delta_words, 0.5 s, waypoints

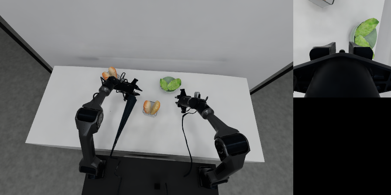R 207 879 357, -28 85 44, -8 -48 88, 25. L -39 883 415, 68 73 10, -46 52 -71, 25. Camera 1047, 1 92 39, 100 -1 0

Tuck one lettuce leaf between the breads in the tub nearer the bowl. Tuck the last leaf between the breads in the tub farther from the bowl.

R right 40 down 24 away 57 tipaway 26 ccw 17 tipright 20 close 1 L right 54 down 16 away 50 tipaway 29 cw 8 tipleft 7 close 1
